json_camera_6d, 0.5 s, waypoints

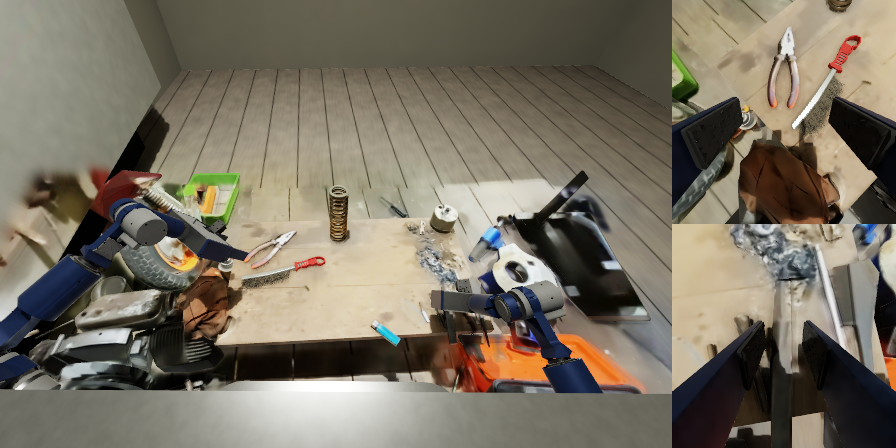R 322 215 822, 4 21 98, 99 8 -6, 35. L -289 65 810, 32 28 90, 78 47 -42, 83. Base. Camera 781, 0 -67 -75
{"right": {"position": [0.322, 0.215, 0.822], "rotation": [0.091, -0.975, 0.205, 0.995, 0.080, -0.063], "gripper": 0.035}, "left": {"position": [-0.289, 0.065, 0.810], "rotation": [0.545, -0.835, 0.072, 0.776, 0.470, -0.420], "gripper": 0.083}, "base": [0.000, 0.000, 0.000]}

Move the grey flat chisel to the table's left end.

{"right": {"position": [0.322, 0.219, 0.833], "rotation": [0.092, -0.975, 0.203, 0.995, 0.080, -0.063], "gripper": 0.034}, "left": {"position": [-0.289, 0.065, 0.810], "rotation": [0.546, -0.835, 0.070, 0.776, 0.471, -0.420], "gripper": 0.081}, "base": [0.000, 0.000, -0.001]}
